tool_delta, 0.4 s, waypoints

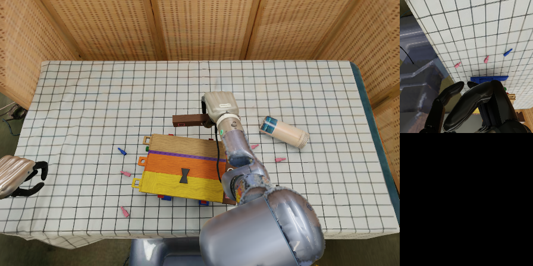R 8 631 305, -63 77 -3, -6 -1 100, 22, tips -21 100 107, -40 120 134, -40 85 90, -52 87 72, -66 87 59. L -436 647 119, 49 87 -8, 18 -1 98, 6, tips 13 99 102, 38 109 131, 33 85 81, 45 87 64, 61 89 53. Camera 850, -1 93 38, 100 1 0

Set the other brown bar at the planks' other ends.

R518457519501500498482i500500500 L500500500500500500498t500500501i500501500r500500500
